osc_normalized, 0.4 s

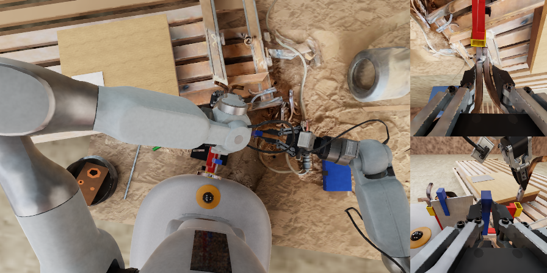R 347 -115 510, 10 97 -21, 99 -10 1, 14. L 464 -6 486, 50 -3 -87, 7 100 1, 24. Camera 258 37 1233, 8 1 -100, 13 -99 0

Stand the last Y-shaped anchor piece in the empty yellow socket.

[0.000, 0.000, 0.000, 0.000, 0.000, 0.000, 1.00, 0.002, -0.044, -0.051, 0.030, 0.001, -0.035, 1.00]
